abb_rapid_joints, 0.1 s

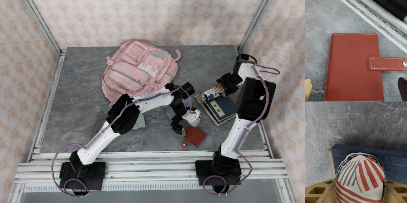R joints -17 115 85 -52 -13 48, 397 -381 55, 17 19 -97, -87 -42 -24, 42. L joints -52 145 123 -57 44 75, 187 -197 45, -51 -48 -71, -71 70 3, 94. Camera -176 -11 957, 49 0 -87, -2 -100 -1
T_ROB_R: MoveAbsJ [-16.8,115.3,84.9,-52.3,-13.3,47.7], vmax, fine, tool0;
T_ROB_R: g_MoveTo 42.5;
T_ROB_L: MoveAbsJ [-52.3,145.2,122.8,-56.7,44.1,74.8], vmax, fine, tool0;
T_ROB_L: g_MoveTo 93.5;

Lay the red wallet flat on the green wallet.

T_ROB_R: MoveAbsJ [-16.9,114.3,84.9,-52.7,-12.9,47.7], vmax, fine, tool0;
T_ROB_R: g_MoveTo 24.4;
T_ROB_L: MoveAbsJ [-52.1,144.7,122.1,-56.5,43.9,74.6], vmax, fine, tool0;
T_ROB_L: g_MoveTo 94.8;
